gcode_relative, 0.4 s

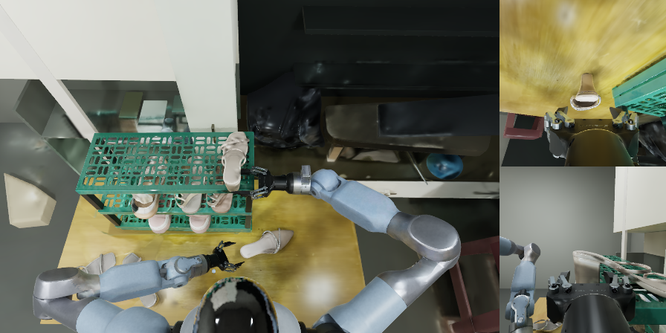R 460 32 485, 0 100 0, 100 0 1, 68. L 324 21 104, 38 -71 -59, 88 47 0, 85. Camera 22 -17 1361, 49 0 -87, 1 -100 1

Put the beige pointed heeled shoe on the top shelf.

T1 G91 G1 X-0.7 Y-22.3 Z0.0 A0.1 B-0.2 C0.0 S69.9
T2 G91 G1 X18.8 Y-40.2 Z-31.2 A-0.1 B0.1 C0.0 S83.5
